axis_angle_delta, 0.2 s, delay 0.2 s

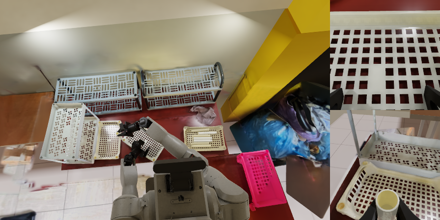R 448 345 209, -18 92 -36, 98 19 0, 19. L 399 193 29, 61 -47 -64, -62 -79 -1, 87. Camera 80 45 1431, 39 -2 -92, -8 -100 -1

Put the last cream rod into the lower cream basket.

right position: 2.2 -2.5 0.1; rotation: -0.26 -0.86 -0.44 3.4; gripper: 0.0
left position: -0.5 0.4 -0.4; rotation: 0.49 0.83 0.28 1.7; gripper: 8.8
